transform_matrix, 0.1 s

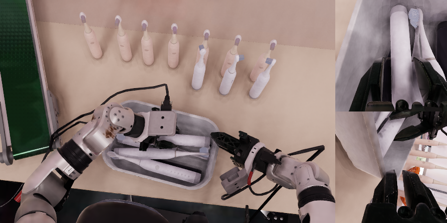R 286 -106 77, 36 85 -38, 15 35 92, 8. L 278 -18 43, 6 -73 -68, -100 -8 1, 32. Camera 71 -41 972, 27 5 -96, 18 -98 0
right matrix: -0.922 0.154 0.356 0.286 0.388 0.350 0.853 -0.106 0.006 0.924 -0.382 0.077; gripper: 0.008
left matrix: 0.060 -0.997 0.056 0.278 -0.676 -0.082 -0.732 -0.018 0.734 0.006 -0.679 0.043; gripper: 0.032

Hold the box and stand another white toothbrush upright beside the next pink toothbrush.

right matrix: -0.923 0.155 0.353 0.284 0.386 0.375 0.843 -0.107 -0.002 0.914 -0.406 0.070
left matrix: 0.060 -0.997 0.054 0.275 -0.682 -0.080 -0.727 -0.018 0.729 0.007 -0.685 0.035
